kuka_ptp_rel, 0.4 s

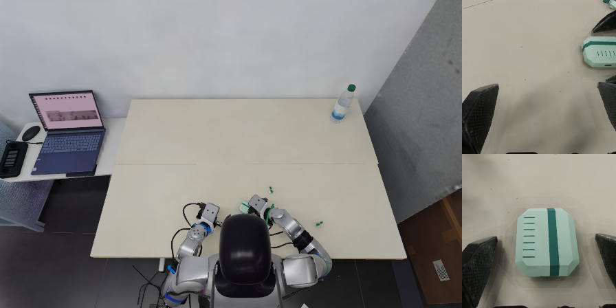R joints -20 -34 30 -22 23 46 23, 271 -25 11, 42 67 -61, 85 -53 -1, 80. L joints 6 25 -7 -50 -20 58 -10, 249 87 50, 74 -45 -51, -52 -86 0, 82. Camera -98 26 1049, 52 1 -85, 0 -100 -2

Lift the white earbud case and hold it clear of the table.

R: PTP_REL {A1 0.26, A2 -2.72, A3 -3.63, A4 -6.07, A5 3.09, A6 5.09, A7 0.65}
R: GRIP(80.0)
L: PTP_REL {A1 -1.76, A2 -2.12, A3 -3.72, A4 -0.85, A5 0.71, A6 2.71, A7 3.55}
